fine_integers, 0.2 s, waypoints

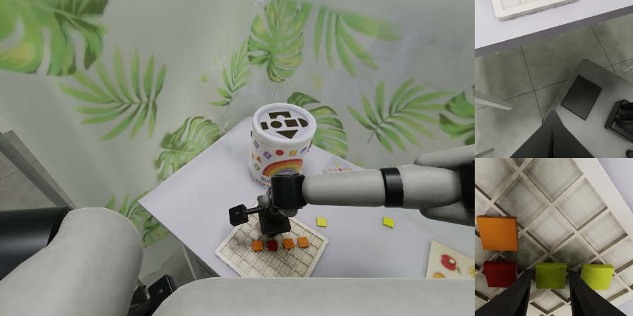R 374 -31 20, 0 0 -100, 99 12 0, 34. L 185 189 26, 38 -60 -71, -84 -54 0, 0. Base. Camera 66 58 619, 69 0 -72, 0 -100 0
37394,-3058,1985,20870,23475,35,3443,18513,18858,2553,22848,-12565,9410,0,0,0,0

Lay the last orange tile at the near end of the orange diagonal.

37554,-2542,2879,20849,23535,11,3488,18439,18915,2458,22891,-12553,9357,0,-2,-2,-1
